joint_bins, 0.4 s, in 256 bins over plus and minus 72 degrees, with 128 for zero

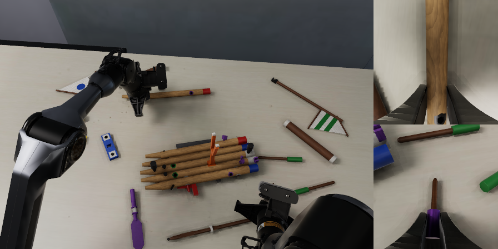R joints 59 112 -14 63 -48 4, 255 -213 14, 74 -18 -64, -25 -97 -1, 12. L joints -18 139 -117 -6 49 70, 556 159 21, 38 -10 -92, -92 -20 -35, 19. Camera -8 -31 734, 55 6 -83, 10 -99 0

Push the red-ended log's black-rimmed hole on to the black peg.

108 87 143 96 148 142 0 128 118 130 131 135 125 0
